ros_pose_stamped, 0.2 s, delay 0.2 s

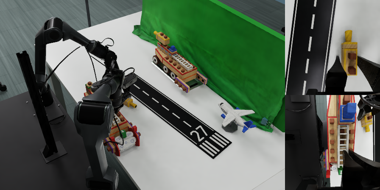R 182 -49 126, 2 21 -98, 100 0 2, 10. L 310 100 18, 10 -32 -94, -96 -27 0, 52. Camera -192 -832 994, 41 62 -67, 84 -55 0
right_pose: {position: {x: 0.1825, y: -0.0492, z: 0.1258}, orientation: {x: -0.704, y: -0.703, z: -0.081, w: 0.068}}
right_gripper: {position: 0.0099}
left_pose: {position: {x: 0.3100, y: 0.0996, z: 0.0178}, orientation: {x: 0.785, y: -0.596, z: 0.137, w: 0.101}}
left_gripper: {position: 0.0523}

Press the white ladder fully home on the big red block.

right_pose: {position: {x: 0.1740, y: -0.0585, z: 0.1102}, orientation: {x: -0.705, y: -0.704, z: -0.045, w: 0.071}}
right_gripper: {position: 0.0000}
left_pose: {position: {x: 0.3101, y: 0.0999, z: 0.0178}, orientation: {x: 0.785, y: -0.596, z: 0.137, w: 0.101}}
left_gripper: {position: 0.0533}
